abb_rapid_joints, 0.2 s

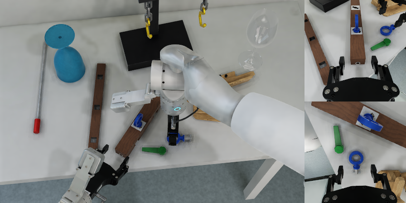R joints 102 -3 -128 -52 55 47 60, 507 -22 63, 0 -4 -100, 99 -13 1, 54. L joints -9 59 45 -116 -50 10 11, 447 127 51, 77 -51 -38, -55 -83 0, 52. Camera 93 53 1040, 45 -2 -89, -5 -100 0
T_ROB_R: MoveAbsJ [102.0,-3.3,-128.3,-51.6,54.9,47.4,59.9], vmax, fine, tool0;
T_ROB_R: g_MoveTo 54.5;
T_ROB_L: MoveAbsJ [-9.0,59.5,45.1,-116.2,-50.1,9.6,10.7], vmax, fine, tool0;
T_ROB_L: g_MoveTo 51.9;

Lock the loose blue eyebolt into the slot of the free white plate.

T_ROB_R: MoveAbsJ [100.2,-3.2,-128.2,-51.5,54.9,47.3,58.1], vmax, fine, tool0;
T_ROB_R: g_MoveTo 53.1;
T_ROB_L: MoveAbsJ [-10.7,56.0,46.3,-112.8,-48.4,10.0,10.0], vmax, fine, tool0;
T_ROB_L: g_MoveTo 52.0;
